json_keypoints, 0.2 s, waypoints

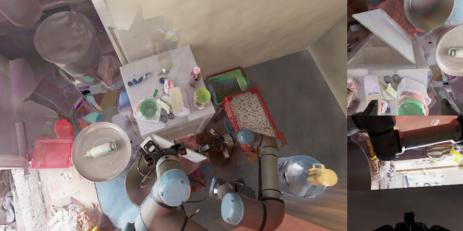R 330 -24 483, -2 99 -10, 8 11 99, 0. L 368 147 908, 47 -1 -88, 2 100 0, 88. Camera 266 142 1705, 25 -9 -96, -31 -95 0
{"right": {"points": [331.5, -143.6, 495.2, 328.7, -25.3, 472.7, 330.4, -23.2, 492.5]}, "left": {"points": [311.6, 148.2, 1013.7, 369.4, 200.9, 908.0, 367.2, 93.4, 907.9]}}

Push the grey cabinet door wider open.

{"right": {"points": [325.9, -121.2, 491.6, 315.7, -2.9, 471.5, 317.3, -1.1, 491.4]}}
